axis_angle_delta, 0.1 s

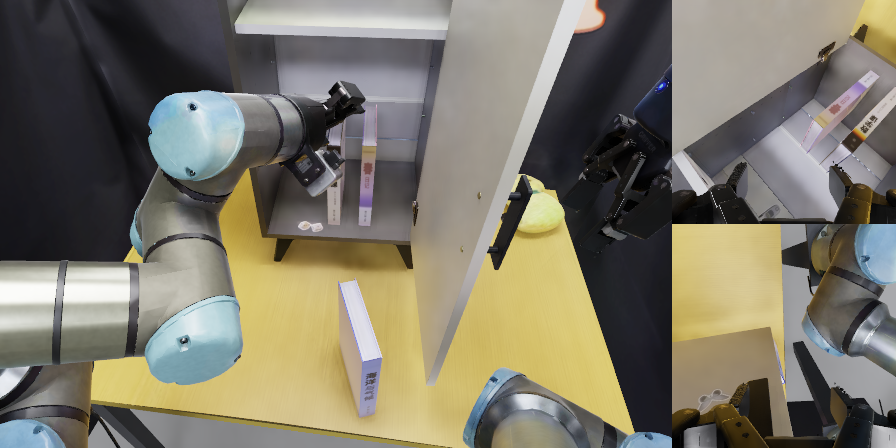R 212 -265 568, -7 32 -94, -98 15 13, 70. L 435 1 544, 78 -42 -47, -7 68 -73, 69. Camera -116 -4 908, 69 1 -73, 2 -100 0

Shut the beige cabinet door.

right position: 1.2 1.2 -2.0; rotation: 0.95 -0.09 0.29 14.1; gripper: 7.0
left position: 0.0 0.0 0.0; rotation: -0.53 0.34 0.78 0.1; gripper: 7.0
